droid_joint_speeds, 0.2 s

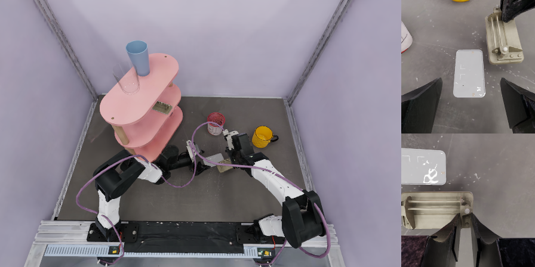R joints 21 78 48 -25 6 -6, 304 -212 77, 55 11 -83, 38 -92 13, 13. L joints -42 115 44 59 28 6, 314 -73 64, 33 -93 -18, -94 -34 0, 77. Camera -108 -36 973, 53 -1 -85, 1 -100 2

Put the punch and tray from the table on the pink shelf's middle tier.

[0.00, 0.00, 0.00, 0.00, 0.00, 0.00, 1.00, -0.01, 0.04, 0.01, 0.03, -0.01, 0.00, 0.13]
